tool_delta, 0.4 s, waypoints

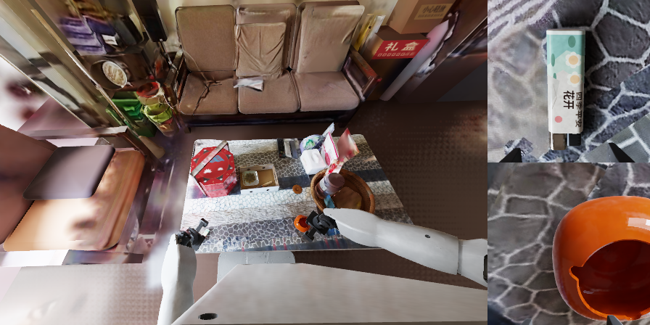R 354 898 139, 1 100 1, -71 0 71, 36. L -265 935 81, 8 99 13, 84 0 -54, 42. Base. Camera 997, -2 86 52, 100 2 0

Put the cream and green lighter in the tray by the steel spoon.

R500500500500500500502 L510507526499502500501 B500500500
